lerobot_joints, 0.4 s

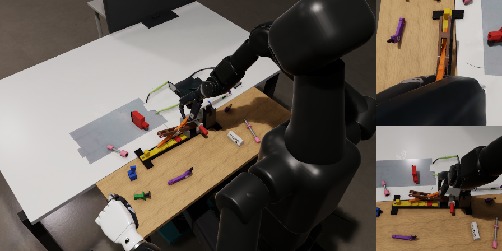R joints -114 -8 141 7 104 14 -22, 474 29 93, -15 48 -86, 99 7 -13, 9, tips -30 92 168, -32 128 174, -33 99 117, -52 101 114, -69 103 109. L joints 29 32 35 -36 13 2 -12, 277 396 163, 78 -40 -49, 63 45 64, 15, tips -7 92 172, -7 131 183, 6 98 122, 25 101 123, 44 103 122. Camera -267 552 1054, 55 -39 -74, -58 -81 0
{"right_j1.pos": -113.7, "right_j2.pos": -8.3, "right_j3.pos": 141.1, "right_j4.pos": 6.9, "right_j5.pos": 104.2, "right_j6.pos": 14.0, "right_j7.pos": -21.5, "right_grip.pos": 9, "right_thumb_x.pos": -30.4, "right_thumb_y.pos": 91.9, "right_thumb_z.pos": 167.9, "right_index_x.pos": -31.8, "right_index_y.pos": 127.9, "right_index_z.pos": 174.5, "right_middle_x.pos": -32.6, "right_middle_y.pos": 98.6, "right_middle_z.pos": 117.1, "right_ring_x.pos": -51.5, "right_ring_y.pos": 100.6, "right_ring_z.pos": 113.6, "right_little_x.pos": -69.4, "right_little_y.pos": 102.9, "right_little_z.pos": 108.6, "left_j1.pos": 28.9, "left_j2.pos": 32.0, "left_j3.pos": 35.1, "left_j4.pos": -36.0, "left_j5.pos": 13.0, "left_j6.pos": 2.5, "left_j7.pos": -11.6, "left_grip.pos": 15, "left_thumb_x.pos": -7.2, "left_thumb_y.pos": 91.9, "left_thumb_z.pos": 171.9, "left_index_x.pos": -6.6, "left_index_y.pos": 131.0, "left_index_z.pos": 183.0, "left_middle_x.pos": 6.2, "left_middle_y.pos": 98.1, "left_middle_z.pos": 122.3, "left_ring_x.pos": 25.5, "left_ring_y.pos": 100.5, "left_ring_z.pos": 123.3, "left_little_x.pos": 43.9, "left_little_y.pos": 102.9, "left_little_z.pos": 122.1}

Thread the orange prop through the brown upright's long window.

{"right_j1.pos": -112.2, "right_j2.pos": -6.0, "right_j3.pos": 140.1, "right_j4.pos": 13.6, "right_j5.pos": 106.5, "right_j6.pos": 17.4, "right_j7.pos": -12.7, "right_grip.pos": 0, "right_thumb_x.pos": -30.4, "right_thumb_y.pos": 91.6, "right_thumb_z.pos": 168.0, "right_index_x.pos": -31.8, "right_index_y.pos": 127.9, "right_index_z.pos": 174.5, "right_middle_x.pos": -32.5, "right_middle_y.pos": 98.6, "right_middle_z.pos": 117.1, "right_ring_x.pos": -51.5, "right_ring_y.pos": 100.6, "right_ring_z.pos": 113.6, "right_little_x.pos": -69.4, "right_little_y.pos": 102.9, "right_little_z.pos": 108.6, "left_j1.pos": 28.9, "left_j2.pos": 32.0, "left_j3.pos": 35.1, "left_j4.pos": -36.0, "left_j5.pos": 13.0, "left_j6.pos": 2.5, "left_j7.pos": -11.6, "left_grip.pos": 0, "left_thumb_x.pos": -7.1, "left_thumb_y.pos": 91.7, "left_thumb_z.pos": 171.9, "left_index_x.pos": -6.6, "left_index_y.pos": 130.5, "left_index_z.pos": 182.8, "left_middle_x.pos": 6.2, "left_middle_y.pos": 98.1, "left_middle_z.pos": 122.3, "left_ring_x.pos": 25.5, "left_ring_y.pos": 100.5, "left_ring_z.pos": 123.3, "left_little_x.pos": 43.9, "left_little_y.pos": 102.9, "left_little_z.pos": 122.1}
